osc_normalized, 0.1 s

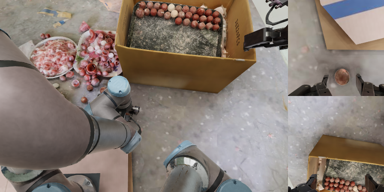R 371 -308 541, 44 1 -90, -1 100 1, 87. L 355 80 44, 0 0 -100, 18 98 0, 54. Camera 85 -2 900, 39 -1 -92, -2 -100 1

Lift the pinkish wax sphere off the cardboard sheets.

[0.000, 0.000, 0.000, 0.000, 0.000, 0.000, -1.00, 0.000, 0.002, -0.010, 0.000, 0.000, 0.000, -0.23]
